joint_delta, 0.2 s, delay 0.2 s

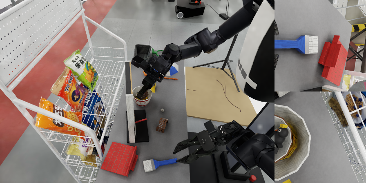R joints -34 -15 43 -88 -105 24 -90, 496 -73 58, 31 -11 -94, -42 -91 -3, 70. L joints -2 60 -72 -123 54 -24 76, 311 254 46, 78 25 -58, 30 -95 0, 35. Camera 433 588 763, 9 -69 -71, -99 -13 -1

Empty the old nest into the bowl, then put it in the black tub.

R389468609584297332499459 L500500500500500500500499
